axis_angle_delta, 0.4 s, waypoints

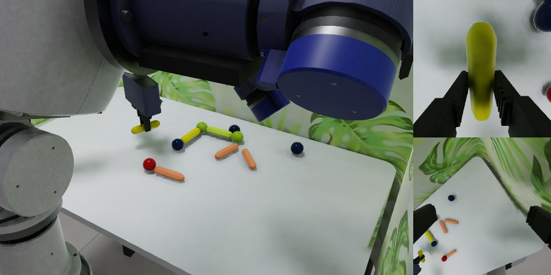R 459 -403 354, 29 -2 -96, -64 -75 -18, 82. L 447 184 62, 3 -2 -100, -49 -87 1, 21. Camera -346 -452 622, 75 41 -52, 48 -88 0

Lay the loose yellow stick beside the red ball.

right position: 0.0 0.0 0.0; rotation: -0.31 -0.90 -0.32 0.1
left position: -3.3 -9.0 0.4; rotation: 0.02 0.08 1.00 18.0; gripper: 1.0
